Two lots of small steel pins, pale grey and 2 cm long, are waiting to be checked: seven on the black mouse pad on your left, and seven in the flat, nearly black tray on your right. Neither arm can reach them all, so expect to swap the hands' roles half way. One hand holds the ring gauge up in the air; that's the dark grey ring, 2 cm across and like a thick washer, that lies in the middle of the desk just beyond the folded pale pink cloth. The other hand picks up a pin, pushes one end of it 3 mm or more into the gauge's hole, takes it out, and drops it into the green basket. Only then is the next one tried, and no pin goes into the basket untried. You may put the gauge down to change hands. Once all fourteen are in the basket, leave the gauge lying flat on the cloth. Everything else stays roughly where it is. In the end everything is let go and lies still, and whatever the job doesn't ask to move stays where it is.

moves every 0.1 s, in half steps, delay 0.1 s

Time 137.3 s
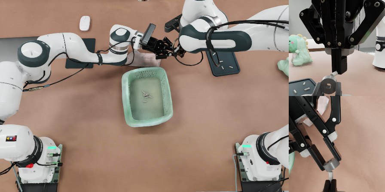C569 R546718386499600496580503560005e613597305 L543722391592501460460500408021e389680354

R481496513506502494495 L507494489
R481496513506502494495 L507494489
R481496513506502494495 L507494489
R496496506506502494495 L507494489
R512496501506502494495 L507494489
R520496497506502494495 L507494489
R528496494506502494495 L507494489
R531496492506502494495 L505494490
R536492493508502495495 L504494494
R530492498508502497495 L500496498
R526496502508500497495 L496496502
R522500504508500497495 L494498504
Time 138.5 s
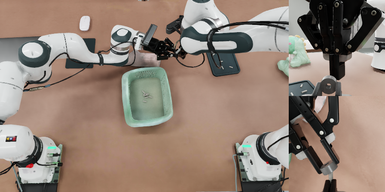C569 R548719385499600496580503559005e614596304 L545721390591500460460500409021e390680353

R520504504506498498495 L492500505
R520502504506498496495 L492502505
R520498502506498496495 L492502505
R518496503504498496495 L494502504
R518496503504498496495 L494502502
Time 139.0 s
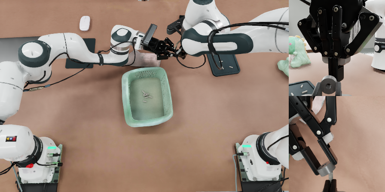C569 R549720385498600498580503559005e614596304 L544721390592500460460500408021e390680353

R518496503504498496495
R518496503504500496495
R516496501504500496495
R514494501 L500500496
R510494497 L500500496
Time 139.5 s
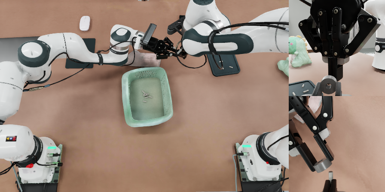C569 R550720386500600498580501560005e614596304 L544721391592500460460500408021e390680354

R504494498 L500500496
R502496498
hold
hold
hold
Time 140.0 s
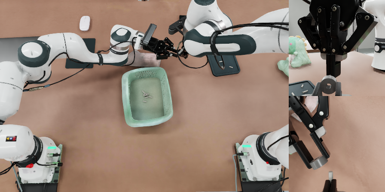C569 R551719386500600499580500560005e615595303 L544721390592500460460500408021e390680354

R496502500
R496502500
hold
hold
hold
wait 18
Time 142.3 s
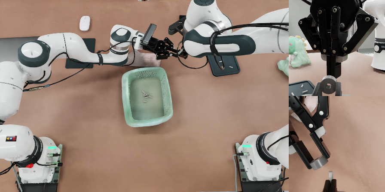C569 R551720385500600499580500560005e615596303 L544721390592500460460500408021e390680354

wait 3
R494498500
R488498503500500496495
R482498503
R478498504498500494495
R478500504495500492495
R480498503495500492495
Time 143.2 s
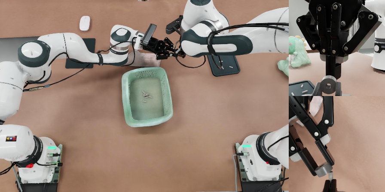C569 R548719386501600500580499560005e613596304 L544721390592500460460500408021e390680354

R478498506496500494495
R476498506
R474496506 L504498494
R473496508 L505498492
R475496508 L507498491
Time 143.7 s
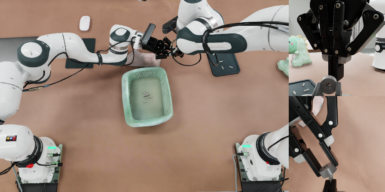C569 R546719387505600498580497560005e611598306 L543722391592500460460500408021e389680354

R479496508 L507498491
R479496508 L507498491
R481496507 L507498491
R480496505 L507498491
R480496505 L509498491
R480496505 L509498491
R480496505 L509498491
R482496507502486506495 L507498491
R487498509503474508495 L507498491
R483498513501454508495 L507498491
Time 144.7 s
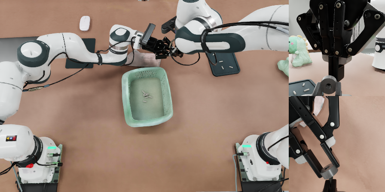C569 R546719387505600498579497561005e610598307 L543722391592500460460500408021e389680354

R477498518501440508495 L507498491
R479498520501436508495 L507498491
R479498520501434508495 L507498491
R479498520501444508495 L508498493
R479498520501454508495 L508498495
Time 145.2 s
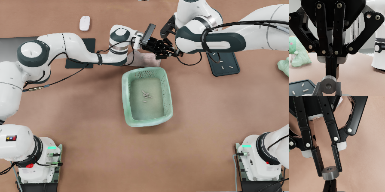C569 R546719388505600498554499584005e610599307 L543721391592500460460500408021e389680354

R483498517500470506495 L508498497
R483498515500482506495 L508498497
R483498513500490506495 L508498497
R483498513500492506495 L508498497
R483498513500494506495 L508498497
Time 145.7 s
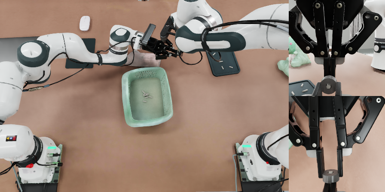C569 R546720389505600498542500591005e611599308 L543721391592500460460500408021e389680354

R483498513500494506495 L508498497
R483498513500494506495 L508498497
R483498513500494506495 L508498497
R496498506503494510495 L508498497
R510496497503492512495 L508498497
R516496495503492512495 L508498497
R523496490503494512495 L508498497
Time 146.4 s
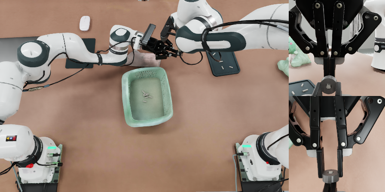C569 R546720389504600499540500591005e611599308 L543722391592500460460500408021e389680354

R529494486501496510495 L506496498
R535494485501498508495 L504496500
R543492483501498508495 L500496504
R549494482501498508495 L496496506
R558494478498498506495 L495498508
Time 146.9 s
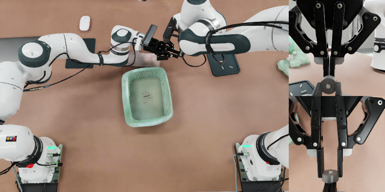C569 R548720388502600501539499592005e613597306 L545721389591500459459500409021e390680353

R566496475498498506495 L493500509
R567496459498498506495 L491500509
R564494445498498506495 L491502509
R508492419498498506495 L491506511
R454488399498498506495 L491506509
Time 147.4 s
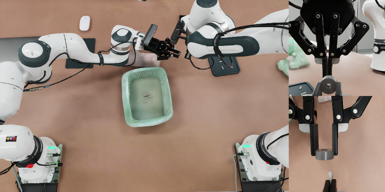C569 R556721385502600501539499592005e616595303 L545720389591500459459500409021e390680353

R401488385498500506495 L492506507
R368492377498504506495 L496506502
R358494376498506504495 L500506498
R357496384498506504495 L502506498
R356508398498508502495 L502504498
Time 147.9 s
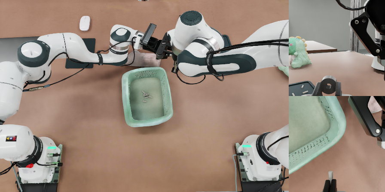C569 R537720365500600500540500592005e614594298 L544721391592500460460500408021e389680354

R357522406498508500495
R382566429498508498495
R406606445498508498495
R444624472498508498495
R469626492498508498495
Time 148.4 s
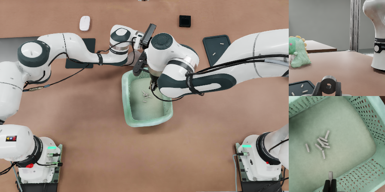C569 R514727348500600501544499590005e604599300 L543721390592500460460500408021e389680354

R488596503498508500495
R495562508500506500495
R496514506500504500525
R496478504500502500525
R498434502502502502525
